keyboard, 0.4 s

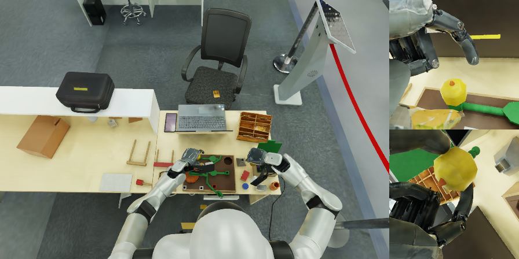R 331 1125 367, 15 97 19, -93 8 36, 36, tips 27 107 127, 18 150 137, 2 107 74, -20 110 78, -39 109 74. L 33 1131 395, 39 92 7, -9 12 -99, 54, tips 55 -102 120, 63 -163 129, 28 -105 68, 7 -114 72, -12 -119 68. Camera 1291, -1 89 46, 100 1 0

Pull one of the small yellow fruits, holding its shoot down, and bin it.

R> d46 w6 e4 l2 x36 L> a25 f20 w17 i2 q6 l1 z5
